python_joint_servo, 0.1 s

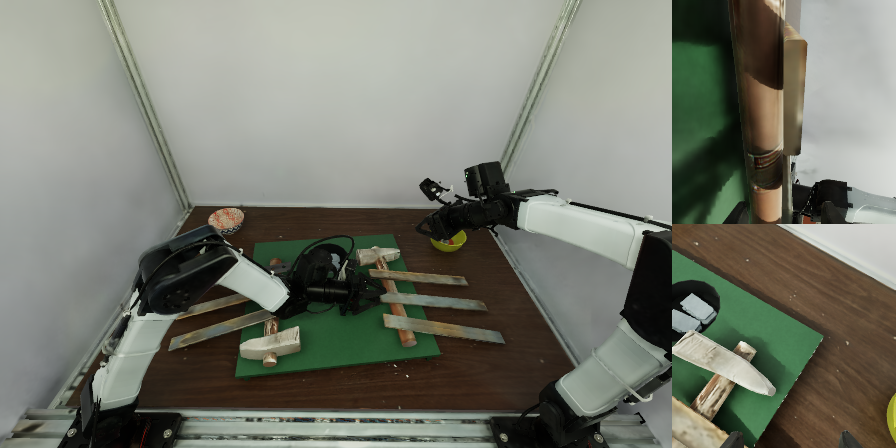R joints 15 92 71 -24 -19 -18, 413 -229 194, 56 49 -67, 66 -75 0, 46. L joints -53 129 67 45 30 -82, 273 -102 79, 10 -96 -25, 4 -25 97, 36. Camera -167 7 665, 77 0 -63, 1 -100 1
right.servo_j([0.269, 1.598, 1.238, -0.417, -0.339, -0.310])
right.gripper.move(0.046)
left.servo_j([-0.926, 2.245, 1.174, 0.780, 0.530, -1.426])
left.gripper.move(0.036)

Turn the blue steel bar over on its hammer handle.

left.servo_j([-0.933, 2.269, 1.219, 0.764, 0.526, -1.421])
